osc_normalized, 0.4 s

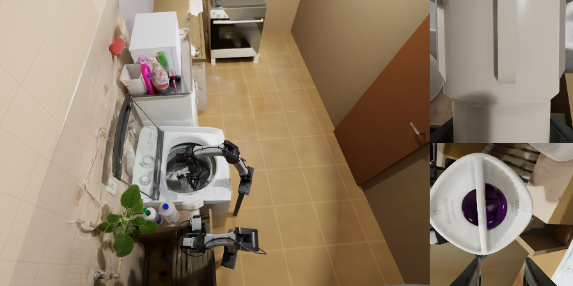R 313 -21 666, -25 82 -52, 49 -36 -79, 34. L 248 161 578, 39 -70 -60, -89 -45 -7, 55. Camera 59 395 1939, 14 -50 -85, -96 -27 0

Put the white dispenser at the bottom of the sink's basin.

[0.016, 0.017, -0.019, 0.031, -0.092, -0.028, 0.28, -0.079, 0.298, 0.051, 0.072, 0.079, 0.098, 0.20]
